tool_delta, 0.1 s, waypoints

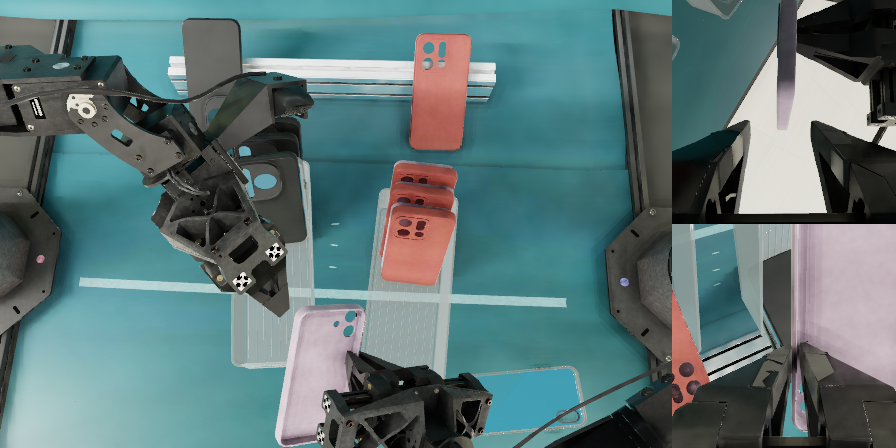R 10 582 28, -47 71 52, -86 -49 -11, 2. L -68 504 91, 47 72 -51, 49 -70 -52, 33. Camera 790, -2 96 28, 100 2 0

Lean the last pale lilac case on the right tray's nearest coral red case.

R496500504501498500498 L499499501500500501501
